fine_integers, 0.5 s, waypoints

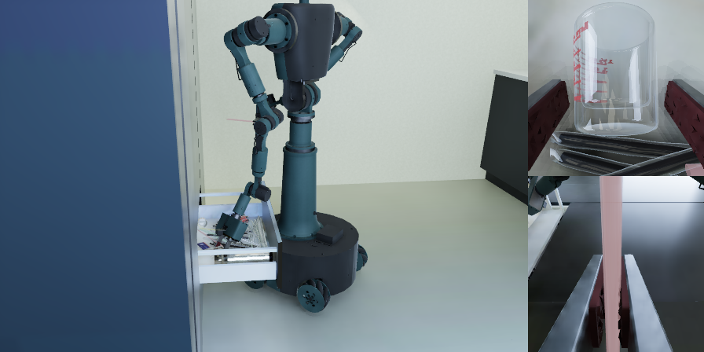R 305 2 419, -28 96 0, -1 0 100, 5. L 106 520 24, 12 58 -81, 92 -37 -13, 55. Base. Camera -984 1768 943, 54 -77 -34, -82 -57 0
30492,155,41906,3001,-20742,-20749,497,10618,51990,2412,-22025,-14265,-5995,5518,0,0,0

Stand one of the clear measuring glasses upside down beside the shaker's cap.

30468,132,41835,2981,-20823,-20748,254,10665,51978,2342,-21978,-14327,-5893,3536,-4,-2,2
